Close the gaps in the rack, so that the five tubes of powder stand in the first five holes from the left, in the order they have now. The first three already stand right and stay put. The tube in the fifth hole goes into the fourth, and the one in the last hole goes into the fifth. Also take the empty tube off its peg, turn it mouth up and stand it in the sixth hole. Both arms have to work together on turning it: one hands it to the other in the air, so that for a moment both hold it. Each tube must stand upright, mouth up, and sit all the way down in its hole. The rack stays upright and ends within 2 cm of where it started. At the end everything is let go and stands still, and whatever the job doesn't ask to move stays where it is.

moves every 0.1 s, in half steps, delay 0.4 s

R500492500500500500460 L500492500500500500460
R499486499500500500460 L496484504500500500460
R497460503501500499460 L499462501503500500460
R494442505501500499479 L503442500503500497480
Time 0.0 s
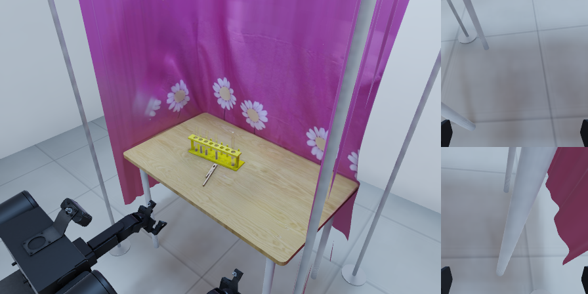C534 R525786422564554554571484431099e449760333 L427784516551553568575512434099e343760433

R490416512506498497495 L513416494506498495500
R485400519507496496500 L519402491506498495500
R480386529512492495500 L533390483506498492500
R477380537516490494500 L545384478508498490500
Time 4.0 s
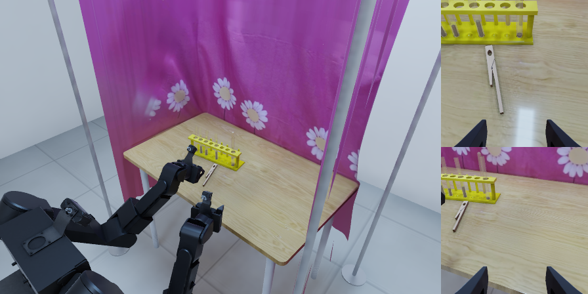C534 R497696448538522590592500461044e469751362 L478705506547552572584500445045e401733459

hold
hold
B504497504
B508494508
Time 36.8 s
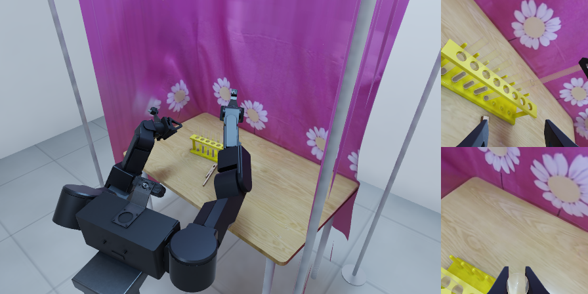C534 R513676572504549587599508491012e519682458 L454682554570533563560424474043e386724495

R452494441517504538500e490572476 L509498495485506465500
R453504456515502539500e486560480 L504498498482504464500
R465506471515502535500 L506498499483504466500
R481512485511504539500 L506498499483504466500
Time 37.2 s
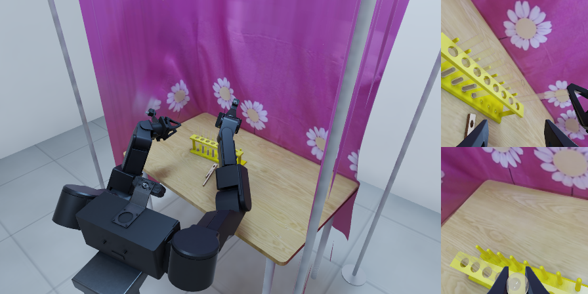C534 R508678561500543590593533484012e519700454 L454682554575527560548415478043e389727493

R483518493510504542500 L507502501482504464500
R485516497512504541500e475536490 L507504501482504464500
R489518496510506542500e480534488 L509504500481504467500
R498520496510508538500 L511504504485504474500
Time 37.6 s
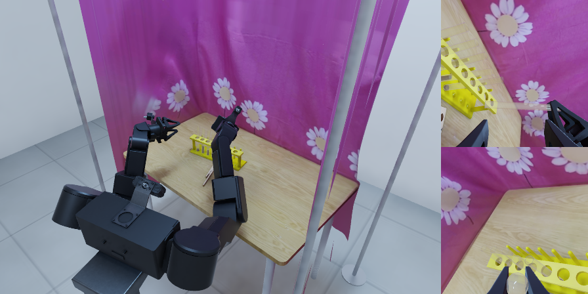C534 R504677554494532594580557485012e516710451 L454680553581516556528405486043e397733489

R494518496512506541500 L513502504489504479500
R485522497510504542500e465536489 L525502510493502486500
R487518496505500527500e496518488 L522500509495502491500e531496495
R499514494505504520500 L530498510497504495500
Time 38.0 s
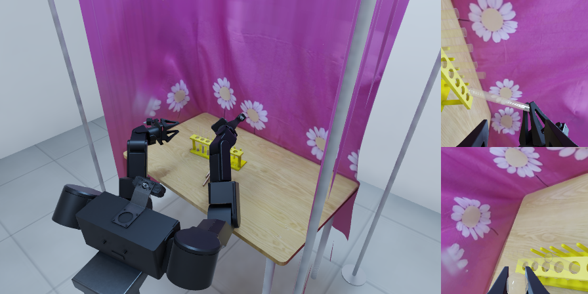C534 R503677554492522597561578487012e511715451 L454680554584504554508400495043e405736485

R504510496505504513500e504514489 L518492509e520492503
R502520495504504525500e495522487 L525494510
R496516496503502514500e504514489 L522486507e521490505
R499520494505502518500 L527484509
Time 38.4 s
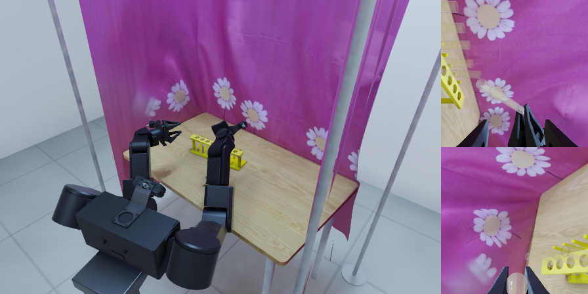C534 R501678554490513599541591492012e506720450 L456682555585501553501400499043e410737483

R500520496505502518500 L524480508
R502520495505504522500e495520487 L529482508
R489514496505502522500e501516488 L529482508
R496512496503502514500 L530484507
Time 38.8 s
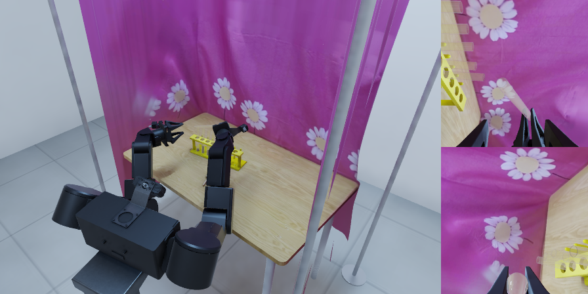C534 R501678555492508599529596495012e505721449 L458684557585501553501400500043e411737482

R500518496503502519500 L530482505
R502520495501502515500 L526482503
R491518496502500517500e507516487 L523480502
R489512496506502521500e509514487 L524480503
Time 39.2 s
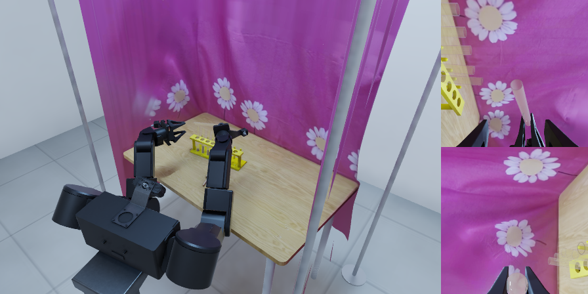C534 R501678555494503600517599498012e504723448 L460684559585501553501400501043e413736483

R502514495502504508500 L522478500
R505522493 L521482498
R505516493 L515480499
R505516493 L514480497
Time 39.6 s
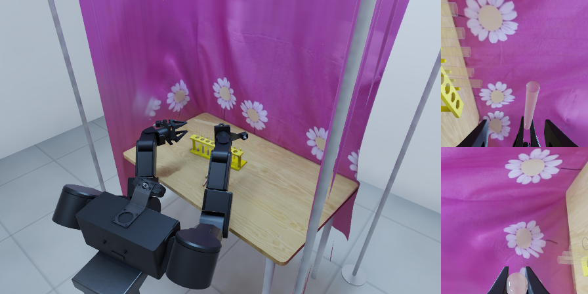C534 R501678555495499600503600501012e503724448 L462684560585501553501400501043e414736483

R505516493 L514480497
R506516495 L514478497
R506516495 L514480497
R506516495 L514480497
R506516495 L514480497
R504516496 L514480497
R504514496 L514480497
R503508496 L510484497
R501504497 L504494500
R501504497
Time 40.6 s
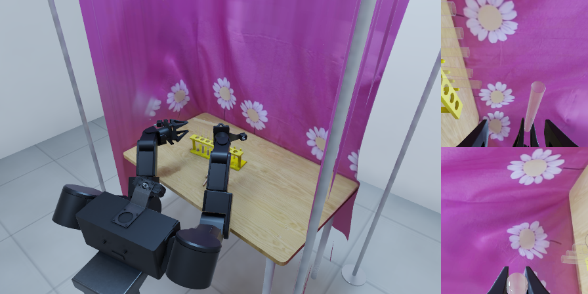C534 R500679555497498600501600502012e503725447 L463684560585501553501400501043e414735483

R501504497
R501504497
R503504496
R501504497
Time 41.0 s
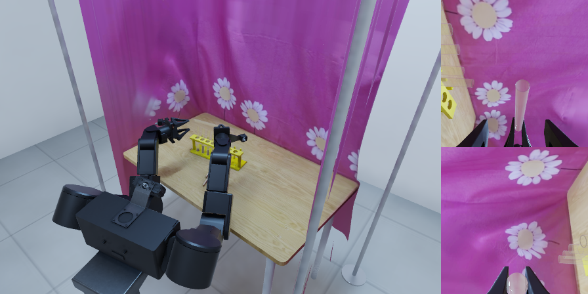C534 R501680554497499600500600501012e503725447 L465681560585500552499400500043e416734484

R502504499
R502504499
hold
R502504499
R502504499
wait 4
L512498505
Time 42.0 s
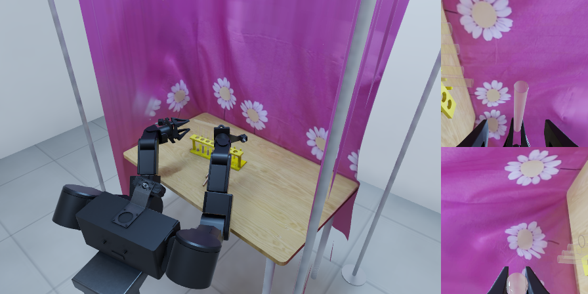C534 R501680554497499600500600501012e503726446 L465681560585499552499400500043e416734484

L522498513
L533498517
L534502519
L531502516
L526504511e495490512
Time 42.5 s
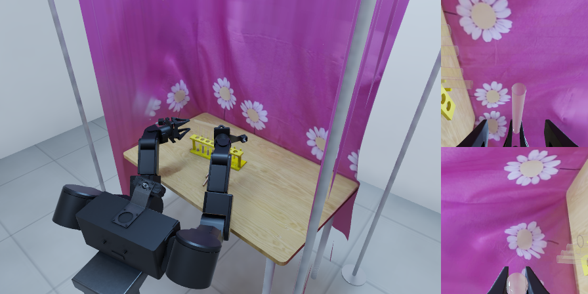C534 R501681554497499600500600501012e503726446 L466681561585499553499400500043e417734484

L521502510e490492512
L511504504
L499504512
L499500512
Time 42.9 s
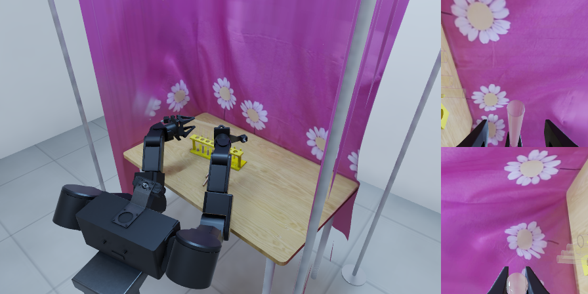C534 R501681554497499600500600501012e503726446 L471680564585499553499400500043e420731485

L504500512
L508500512
L505500509e486494512
L500502504e482496509
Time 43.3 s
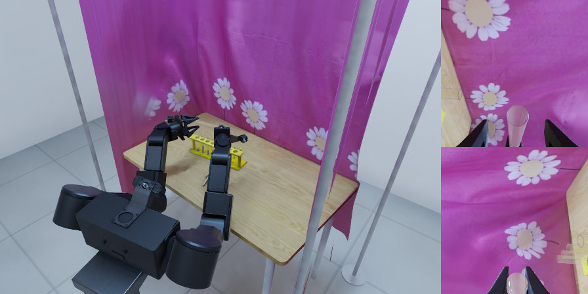C534 R501681554497499600500600501012e503726446 L476680565586499552498400500043e420730486

L496504502
L484506508
L486506507
L486506507
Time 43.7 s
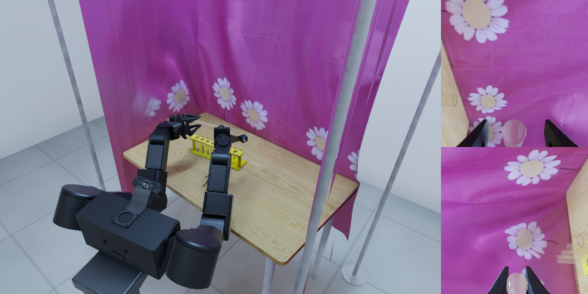C534 R501681554497499600500600501012e503726446 L478680566586498552498400500043e420729487

L486506507
L488506506
L491506505
L498506501
L498506501
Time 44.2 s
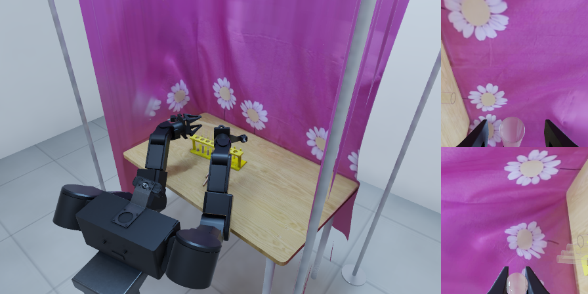C534 R501681554497499600500600501012e503726446 L478680566586498551498400500043e420729487

L498504501
L498504501
L498504501
L500504500
L500504500
L500504500
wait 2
L500502500500500500464
L500500500500500500464
L500500500500500500477
L499498498500500500493
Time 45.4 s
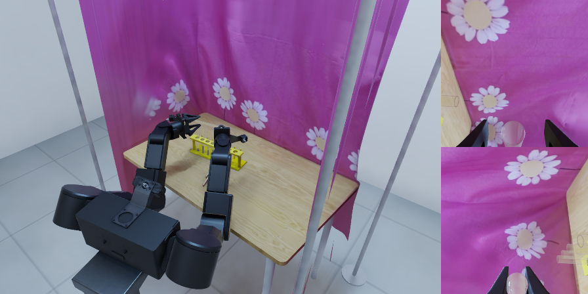C534 R501681554497499600500600501012e503726446 L477680567585499552499400500043e419729488

L499500498500500500493
L499496498500500500493
L500496500
hold
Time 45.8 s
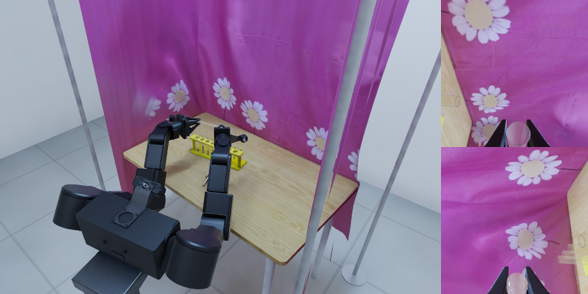C534 R501680554497498600500600502012e503726446 L477680567585499552499400500015e419729488

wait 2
R500500500500500500533
R500500500500500500533
R500500500500500500523
hold
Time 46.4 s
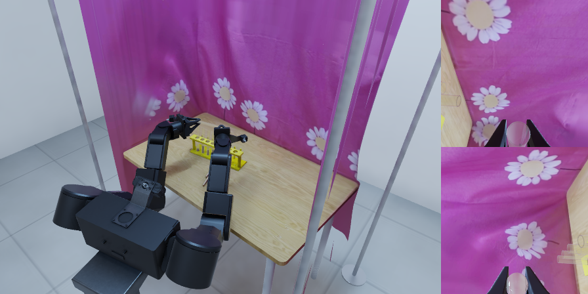C534 R501680554497499600500600501012e503726446 L477680567585500552499400501015e418729488

hold
hold
hold
R501500479
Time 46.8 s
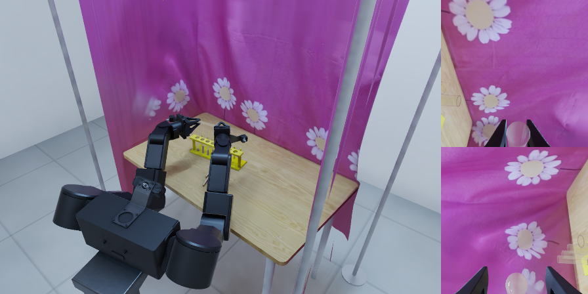C534 R501680554497499600500600501043e503726446 L477680567585500552499400501015e418729488

R501500462
R506496436 L499500498504498507490
R508494427e539532458 L499500498506498512490
R506486441505500497500e544520467 L498498501506498512490
R519492457504502491500 L494496501510498520490
R520498465 L496494500515496530490
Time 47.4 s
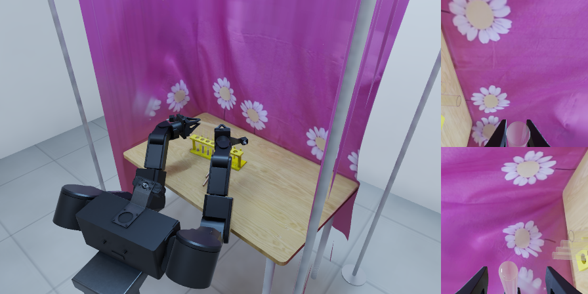C534 R502682550497501600499600499044e504728444 L477680567585500552500400501015e418729488

R526510462 L497486499520496535490
R542516463e543516460 L499480498522496534490
R546514463e546514459 L503480496522496534490
R545514466 L505484497520498535490
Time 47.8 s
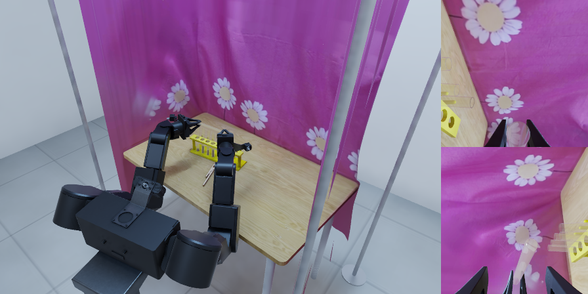C534 R504682540497499600500600501044e510732438 L477683567585507553509400498015e416728489

R535514467 L513482498520498535490e474456533
R534512465 L516482501520496535490
R537510468 L525484501521496537490
R533508472 L534492501516498537490
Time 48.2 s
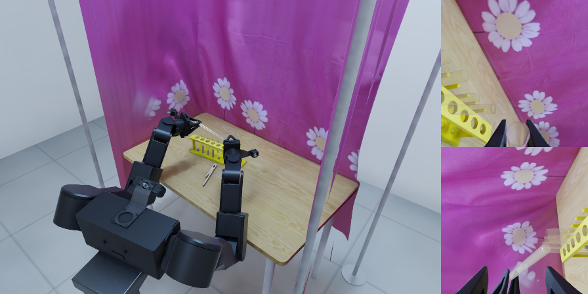C534 R511685534497499600500600501044e516736432 L477684567579521557534407488015e409723495

R520504481 L540494504516496537490
R513500487 L539492507516496537490
R505496493 L541494506516496537490
R500496496 L541494506516496537490
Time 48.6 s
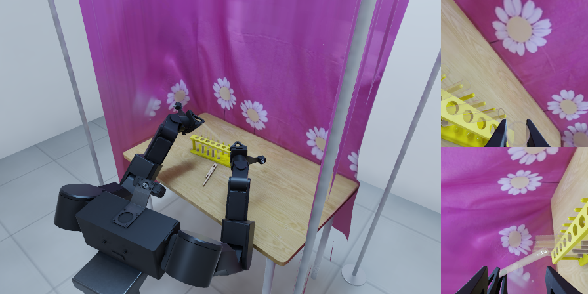C534 R518689527497500600500600500044e521739425 L481682567571534562558422476015e406714501

R498496496 L547496503515496535490
R498496496 L547494503515496535490
R499496498 L556494496514498536490
R499496498 L555492494515498533490
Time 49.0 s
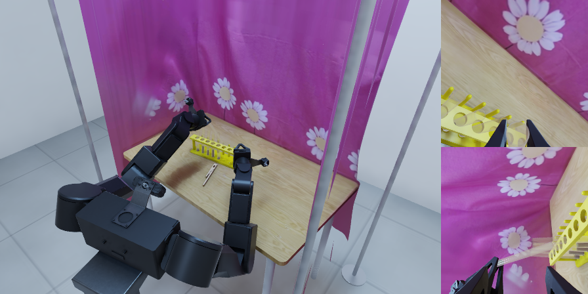C534 R521690526497500600500600500044e522740422 L488681568559543569577443470015e409703505

L538492496511500521490
R499496498 L530496498507500519490
R499496498 L527496500508498521490
L534488496510498520490
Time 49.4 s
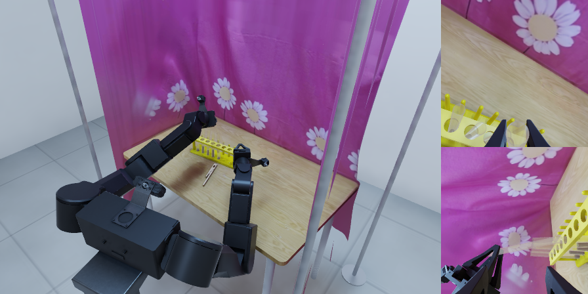C534 R521690525497499600500600501044e522740422 L495681569545548576589467468015e414693507

L531486491509500513490
L526490494508500516490e529484492
L522494495510500520490
L528494493507500519490
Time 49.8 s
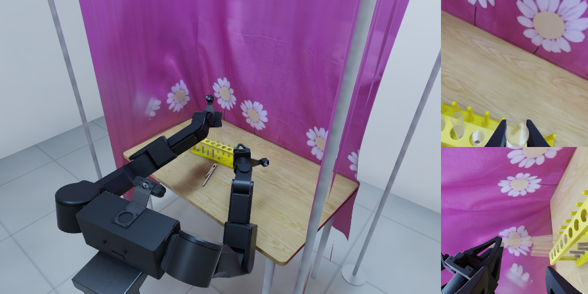C534 R521690525497499600500600501044e522740422 L498682570537550579593480469015e418687507

L525490492507500514490
L521486494506500508490
L515488495
L514492493
